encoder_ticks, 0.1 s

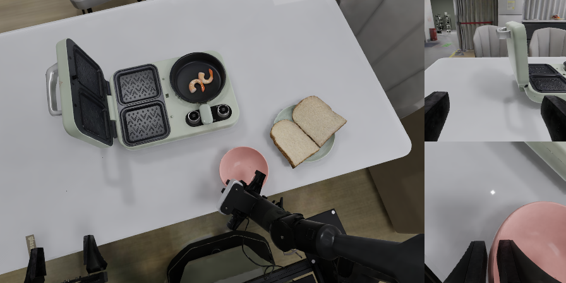R joints 55 84 -22 55 -20 -57, 232 -79 47, 60 37 -71, 69 -68 23, 8. L joints 0 -1 3 5 5 -4, 184 289 182, 100 -2 -4, -2 -100 -4, 83. Camera 146 -15 763, 30 -7 -95, -25 -97 -1
2670,3004,1795,2674,1826,1396,8,2051,2033,2085,2108,2101,1998,83

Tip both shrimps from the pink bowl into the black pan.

2669,3008,1801,2658,1802,1426,22,2051,2033,2085,2108,2101,1998,83
